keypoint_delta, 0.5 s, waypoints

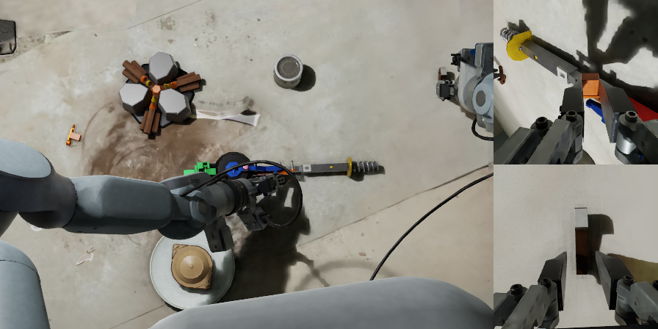R 431 1181 419, -1 92 39, 100 0 1, 28. L 79 1173 215, 66 68 32, -71 70 -4, 15. Camera 1204, 0 98 20, 100 0 0

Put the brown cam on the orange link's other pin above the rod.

R500509504506500500497500500 L500500500510490500490510499
